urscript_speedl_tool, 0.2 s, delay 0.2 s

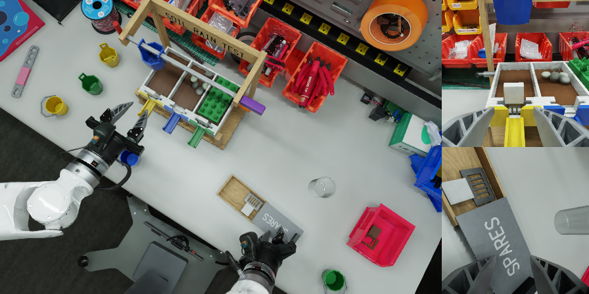R 145 847 -81, 35 79 50, 77 -55 32, 33. L -205 754 227, 47 32 82, 86 3 -51, 37. Camera 921, 0 98 18, 100 0 0

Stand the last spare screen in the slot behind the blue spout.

speedl(in_tool([0.053, -0.017, -0.001, 0.15, 0.00, -1.08]), a=5) # right
rq_move(147) # right
speedl(in_tool([-0.001, 0.002, 0.000, 0.00, 0.00, 0.00]), a=5) # left
rq_move(137) # left
